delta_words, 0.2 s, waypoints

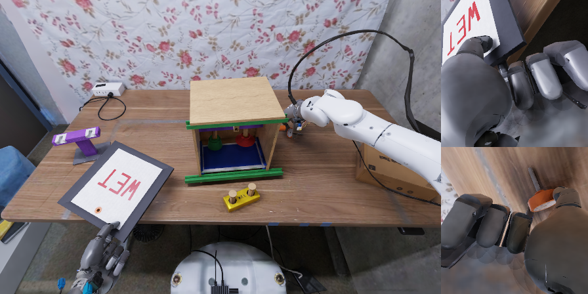R 285 580 611, 49 87 9, 19 0 -98, 39, tips -60 -140 229, -60 -192 232, -20 -142 134, -1 -145 130, 17 -145 120. L -289 548 227, 43 -10 90, -7 99 14, 1, tips -68 161 210, -70 171 212, -35 150 115, -16 152 116, 7 157 113. Camera 609, -1 74 68, 100 1 0

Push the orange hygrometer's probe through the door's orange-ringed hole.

R close 39 L left 13 up 6 near 5 tipaway 6 cw 6 tipleft 5 close 1t500500500i500500500
